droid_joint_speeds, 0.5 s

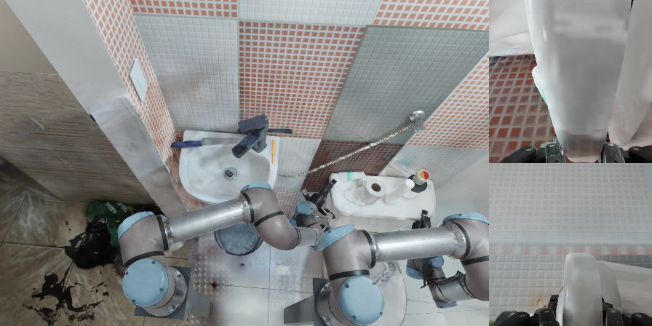R joints 11 2 77 -78 29 -269, 476 -840 -319, 95 -31 0, 0 1 -100, 43. L joints 26 13 41 -57 67 95, 614 -404 -316, 77 -64 6, 7 0 -100, 37. Camera -85 19 1069, 49 3 -87, 8 -100 0

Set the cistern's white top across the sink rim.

[0.00, -0.01, 0.01, 0.00, 0.00, 0.00, 0.51, 0.00, 0.01, -0.01, -0.03, 0.00, 0.00, 1.00]
